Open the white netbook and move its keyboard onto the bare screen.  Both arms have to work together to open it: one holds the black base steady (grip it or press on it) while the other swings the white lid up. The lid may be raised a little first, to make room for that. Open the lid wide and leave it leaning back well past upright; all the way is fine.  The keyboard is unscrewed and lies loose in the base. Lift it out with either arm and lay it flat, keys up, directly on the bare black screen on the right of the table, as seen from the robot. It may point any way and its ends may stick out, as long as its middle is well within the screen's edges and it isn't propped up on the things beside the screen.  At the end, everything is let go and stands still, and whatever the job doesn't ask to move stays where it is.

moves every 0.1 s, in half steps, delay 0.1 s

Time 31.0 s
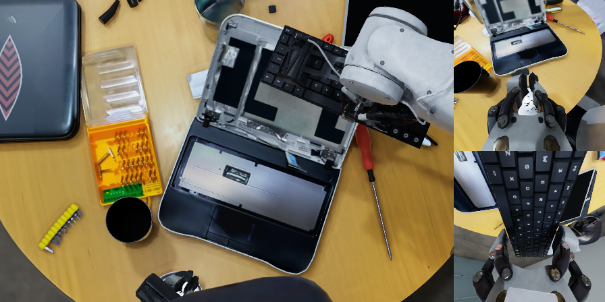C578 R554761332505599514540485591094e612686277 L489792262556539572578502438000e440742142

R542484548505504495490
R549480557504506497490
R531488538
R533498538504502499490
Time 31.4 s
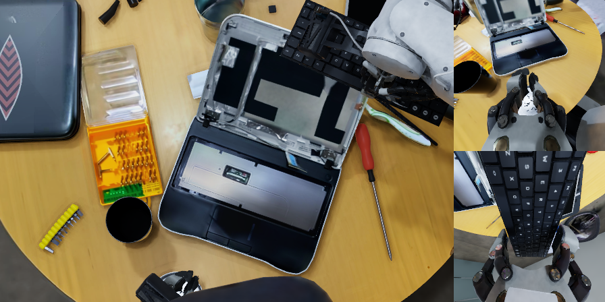C578 R562757341507598517542482589094e611682276 L489792262556539572578502438000e440742142

R542504548504502497490e490486503
R552506555504506497490e487484506
R535500539504504497490
R531510538
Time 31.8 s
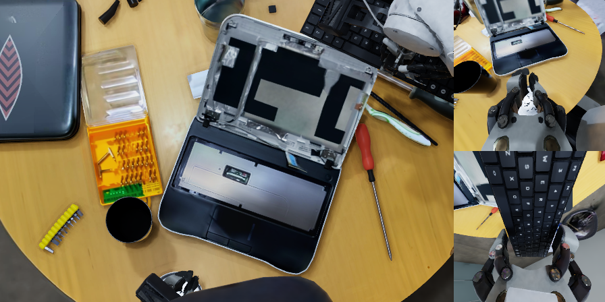C578 R570758349508598519543479588094e610680277 L489792262556539572578502438000e440742142

R537524545502502498490
R548534550504504497490
R530526532
R525534525
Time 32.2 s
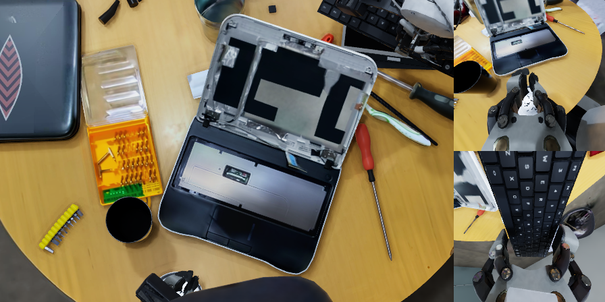C578 R577761358510597522544476586094e608682279 L489792262556539572578502438000e440742142

R528548534
R538560537
R525542523
R520546519
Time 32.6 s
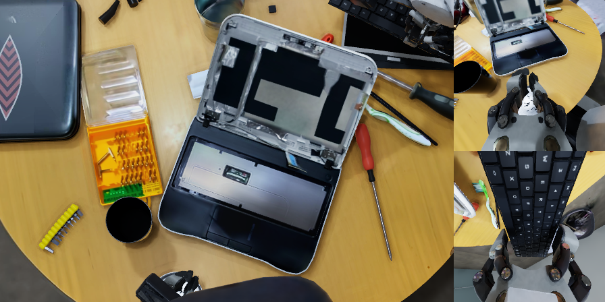C578 R582769365509597522544476586094e605686282 L489792262556539572578502438000e440742142

R519558525
R525572523
R519550512
R515552510
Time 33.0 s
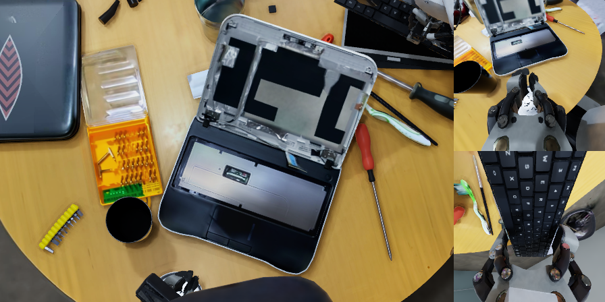C578 R586778370509597523545476586094e601692285 L489792262556539572578502438000e440742142

R514564516
R515572512
R513566508
R509558505
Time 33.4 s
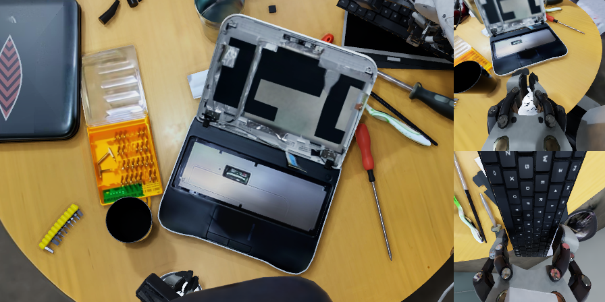C578 R589789373509597523545476586094e596698288 L489792262556539572578502438000e440742142

R510550503
R508538501
R504532501
R502528500
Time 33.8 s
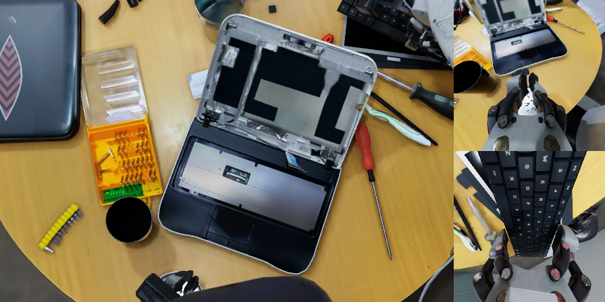C578 R590797374510597522545476586094e592704289 L489792262556539572578502438000e440742142

R502526500
R502522500
R502520498
R502520498
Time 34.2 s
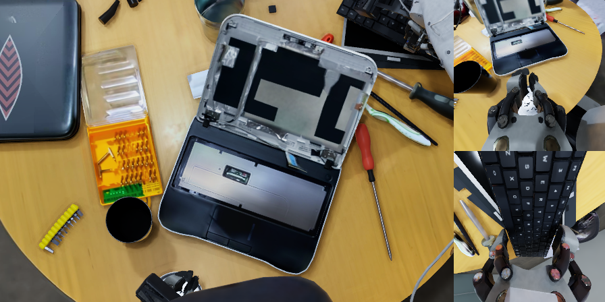C578 R591801374510597522545476586094e589707289 L489792262556539572578502438000e440742142

R502520500
R500516500
R500510498
R500506498
